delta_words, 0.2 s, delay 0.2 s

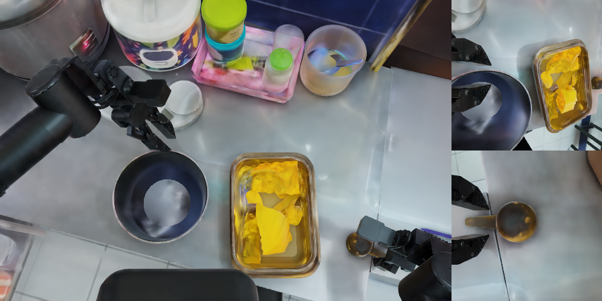R 413 1092 45, 0 100 0, 44 0 90, 37. L -143 920 301, 44 85 -28, -31 -15 -94, 29. Camera 1115, 0 96 29, 100 0 0

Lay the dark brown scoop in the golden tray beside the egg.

R left 1 down 11 tipaway 0 close 1 L right 0 tipaway 0 open 1
